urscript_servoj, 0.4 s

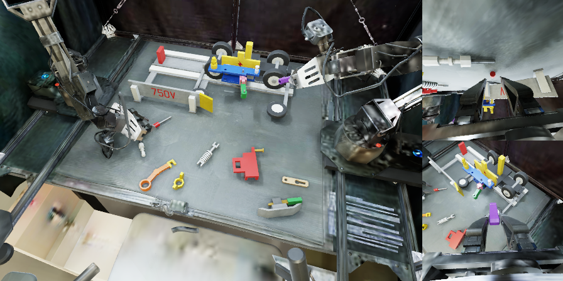R joints 23 -46 52 -45 69 81, 54 -241 212, 50 51 -70, 71 -70 -1, 21. L joints -43 10 46 50 55 43, -69 184 31, 54 -35 -76, 55 84 1, 32. Camera -563 -161 708, 57 15 -81, 25 -97 -1
servoj([0.4064, -0.8036, 0.9100, -0.7887, 1.2111, 1.4061]) # right
rq_move(164) # right
servoj([-0.7508, 0.1742, 0.7969, 0.8715, 0.9650, 0.7419]) # left
rq_move(115) # left

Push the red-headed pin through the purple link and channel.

servoj([0.4070, -0.7952, 0.9143, -0.7909, 1.2113, 1.4079]) # right
rq_move(233) # right
servoj([-0.6988, 0.2596, 0.8282, 0.9179, 0.9083, 0.7064]) # left
rq_move(120) # left
